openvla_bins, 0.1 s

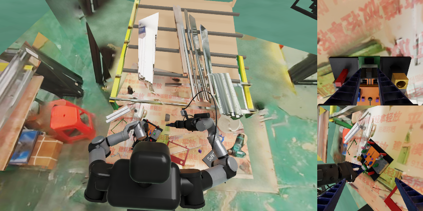R 97 149 1203, -70 5 71, 71 14 69, 102. L -133 280 1334, -3 45 89, -86 -46 20, 34. Camera 1379, 1 -42 -91

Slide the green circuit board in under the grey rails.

128 128 128 128 128 128 254 129 128 130 128 128 128 51
